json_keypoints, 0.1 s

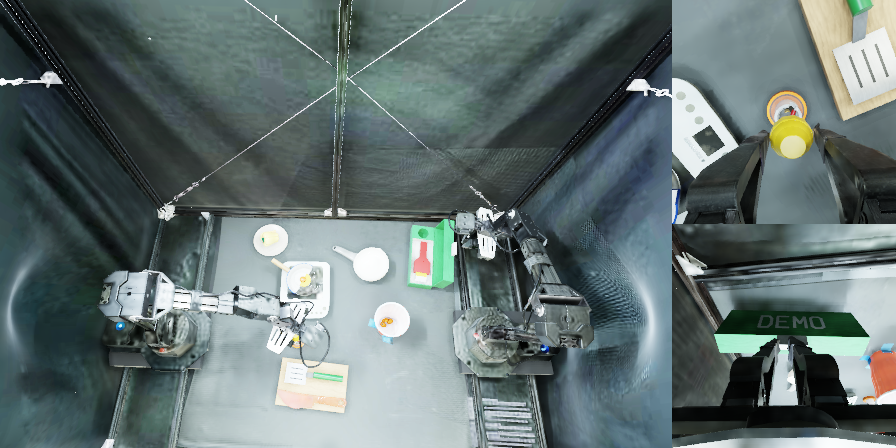R 275 -405 144, 6 35 -94, -99 12 -2, 7. L -1 108 79, -12 -22 -97, -90 44 1, 32. Camera -206 16 1263, 43 -2 -90, 2 -100 3
{"right": {"points": [267.6, -446.6, 255.8, 288.5, -406.5, 143.9, 261.9, -403.4, 143.2]}, "left": {"points": [13.5, 134.3, 195.5, -24.6, 119.3, 79.7, 22.5, 96.3, 79.0]}}

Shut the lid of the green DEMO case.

{"right": {"points": [264.2, -446.1, 248.4, 282.5, -405.0, 136.3, 255.7, -401.8, 136.4]}, "left": {"points": [12.9, 134.1, 195.7, -10.7, 111.8, 79.7, 7.2, 103.0, 79.4]}}
